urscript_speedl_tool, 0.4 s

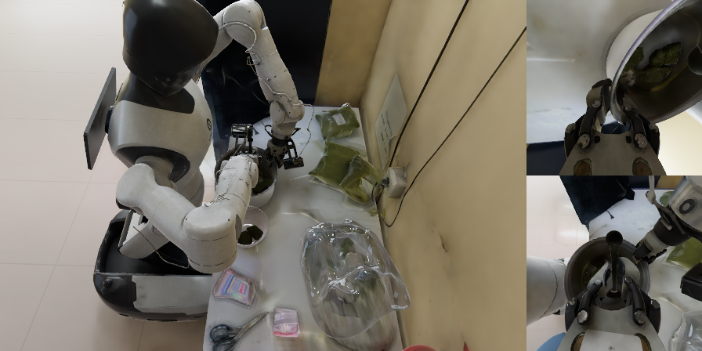R -41 934 778, 9 58 81, 100 -5 -8, 14. L 40 1038 813, -18 97 -18, -88 -24 -40, 7. Camera 1147, 0 81 59, 100 -1 0

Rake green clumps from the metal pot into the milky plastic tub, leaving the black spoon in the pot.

speedl(in_tool([-0.040, -0.009, 0.124, -0.14, 0.21, 0.10]), a=5) # right
rq_move(255) # right
speedl(in_tool([0.000, 0.000, 0.000, 0.00, 0.00, 0.00]), a=5) # left
rq_move(255) # left
